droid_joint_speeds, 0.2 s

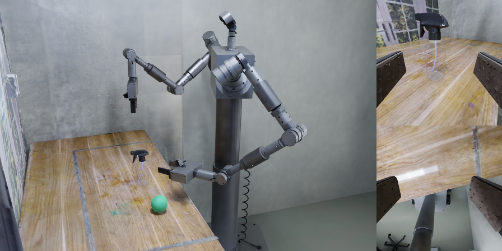R joints 156 -116 -71 -75 -8 129 19, 541 -104 290, 0 0 -100, 2 -100 0, 78. L joints 123 92 -57 -92 -5 -37 3, 356 288 120, 82 -57 -7, -57 -82 -1, 78. Torso joints 397. Base. Camera 303 1854 899, -3 -94 -34, -100 3 0

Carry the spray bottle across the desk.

[0.00, 0.00, 0.00, 0.00, 0.00, 0.00, 0.00, 0.00, -0.09, 0.03, 0.00, 0.09, 0.00, 0.04, 0.00, 0.00, 0.000, 0.000, 0.000, 0.00]
